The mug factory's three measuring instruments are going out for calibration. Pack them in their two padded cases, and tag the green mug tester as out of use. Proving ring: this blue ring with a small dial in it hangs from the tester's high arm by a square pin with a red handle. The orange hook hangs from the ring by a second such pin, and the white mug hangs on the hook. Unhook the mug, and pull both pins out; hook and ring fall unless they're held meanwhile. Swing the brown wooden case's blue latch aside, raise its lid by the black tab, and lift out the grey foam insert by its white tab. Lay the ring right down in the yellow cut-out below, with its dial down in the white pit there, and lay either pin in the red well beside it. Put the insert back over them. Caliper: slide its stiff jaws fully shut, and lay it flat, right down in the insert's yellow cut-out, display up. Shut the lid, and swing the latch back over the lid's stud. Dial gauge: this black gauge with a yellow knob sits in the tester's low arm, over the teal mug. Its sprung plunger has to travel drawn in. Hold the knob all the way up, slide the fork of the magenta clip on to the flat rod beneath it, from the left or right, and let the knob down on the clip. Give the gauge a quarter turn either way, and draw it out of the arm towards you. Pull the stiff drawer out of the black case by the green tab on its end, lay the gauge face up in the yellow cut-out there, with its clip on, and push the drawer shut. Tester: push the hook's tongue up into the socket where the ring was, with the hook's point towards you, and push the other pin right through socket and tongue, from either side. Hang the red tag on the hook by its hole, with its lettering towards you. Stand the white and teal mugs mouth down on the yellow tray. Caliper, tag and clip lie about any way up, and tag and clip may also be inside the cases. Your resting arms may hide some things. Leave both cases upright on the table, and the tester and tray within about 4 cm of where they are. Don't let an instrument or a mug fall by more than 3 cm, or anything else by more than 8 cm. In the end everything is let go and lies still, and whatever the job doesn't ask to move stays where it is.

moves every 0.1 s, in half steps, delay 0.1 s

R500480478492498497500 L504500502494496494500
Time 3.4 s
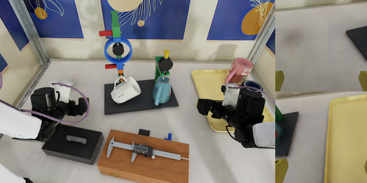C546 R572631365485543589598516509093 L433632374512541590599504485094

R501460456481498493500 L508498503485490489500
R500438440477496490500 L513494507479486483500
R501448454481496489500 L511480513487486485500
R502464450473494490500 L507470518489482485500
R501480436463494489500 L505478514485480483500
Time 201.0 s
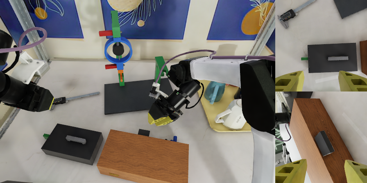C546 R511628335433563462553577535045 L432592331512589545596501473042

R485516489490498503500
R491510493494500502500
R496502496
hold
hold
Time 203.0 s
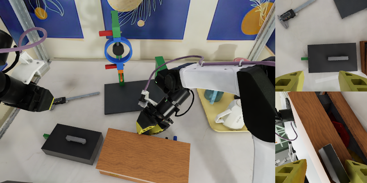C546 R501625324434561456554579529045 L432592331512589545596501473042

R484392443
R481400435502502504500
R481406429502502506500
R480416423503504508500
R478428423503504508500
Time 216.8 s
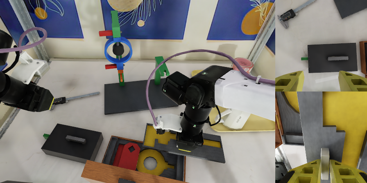C546 R535625313494600494519507598009 L432592331512589545596501473042

R581508504511488509492
R581510506511490507492
R581512506512490505492
R583514504512494503492
R584516502512498499492
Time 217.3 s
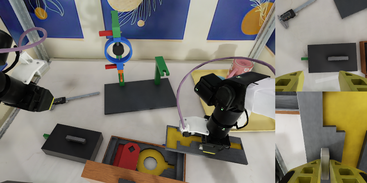C546 R553629313493600495519506598009 L432592331512589545596501473042

R586518502512500497492
R586520498512504493492
R582520496511506491492
R572518495509506491492
R562514498509506491492
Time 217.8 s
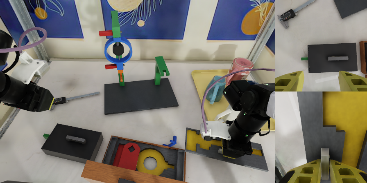C546 R569633311495600496527505596009 L432592331512589545596501473042

R544508499510502493492
R532512500510500493492
R524516500510500495492
R522520500508502495492
R520518503508502495492
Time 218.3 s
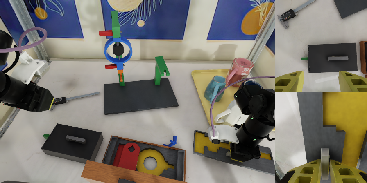C546 R575637310498600497530504595009 L432592331512589545596501473042

R518516505508502495492
R518518503506502498492
R520518501506502498492
R518518499
R514514499
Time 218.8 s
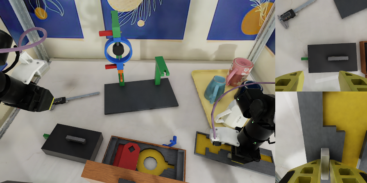C546 R577640310498600498532502595009 L432592331512589545596501473042

R512508501
R512504501
R512504501
R510504499
R510504499
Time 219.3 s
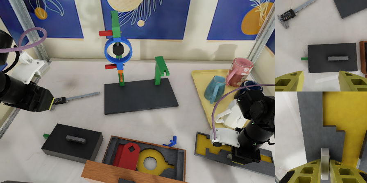C546 R577641310499600499532501595009 L432592331512589545596501473042

R508504497
R506500500
hold
R502496502
hold
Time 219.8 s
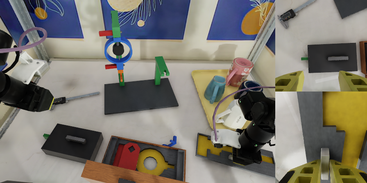C546 R578641310499600499531501595009 L432592331512589545596501473042

hold
hold
hold
hold
R500508502 L525514492494500500534
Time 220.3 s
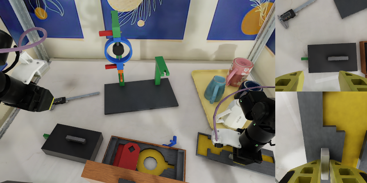C546 R578641310500600500531500595009 L432592331512589545596501473042

R500516504 L551528484488498501534
R500522506502500500492 L571544479482496503518
R500518506 L545538485486490503500
R500518506 L537540489484484505500
R500518506 L543542489484482507500
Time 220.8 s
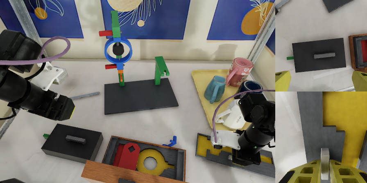C546 R579643310500600502532498595009 L442597327514591538595499468076

R500520502 L563548485480488507500
R500516500 L543540489484486507500
R498516498 L539538491486484507500
R498516498496500500492 L545540487486484507500
R500520496 L561550482483488509500
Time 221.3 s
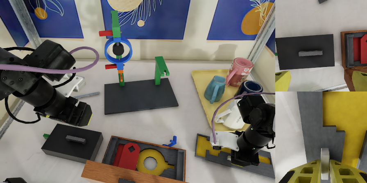C546 R579645310500600503532498595009 L454603324511595529595498470076

R500516498 L543540487486488507500
R500512498 L543538489488486507500
R500508500 L549538486488486507500
R498506498 L565548479483490509500
R498506498 L545536487489490509500
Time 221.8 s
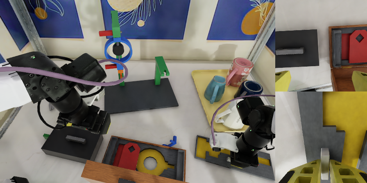C546 R579647310500600502532498595009 L465611320507598519596498473076

R498506498 L549528488488490505500
R498506498 L559524488488490503500
R498506500 L577532482484492503500
R498506500 L559526484486494503500
R498506500 L559524480486492501500
